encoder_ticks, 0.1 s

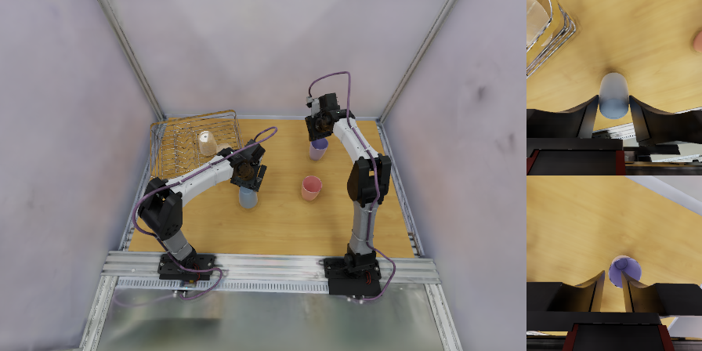R joints 12 123 114 -46 -5 -8, 514 -186 143, 54 20 -82, 37 -93 1, 33. L joints -40 96 76 -49 -7 -20, 279 86 117, 35 -13 -93, -32 -95 1, 61. Camera -170 16 945, 52 1 -86, 3 -100 0
2185,3445,3345,1525,1990,1960,33,1596,3135,2914,1485,1965,1823,61

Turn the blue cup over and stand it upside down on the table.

2186,3447,3348,1508,1989,1959,34,1595,3132,2912,1486,1963,1823,20
